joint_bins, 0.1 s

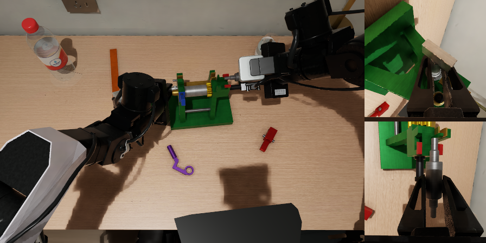R joints 24 107 -95 38 16 -69, 391 -119 169, 36 50 -79, 91 -1 41, 18. L joints -35 114 -59 -29 5 -105, 423 51 89, 70 -44 -56, 62 0 78, 12. Camera 100 56 683, 37 -4 -93, -12 -99 0

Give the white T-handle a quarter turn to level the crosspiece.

128 128 128 128 128 128 0 129 129 114 152 124 122 0
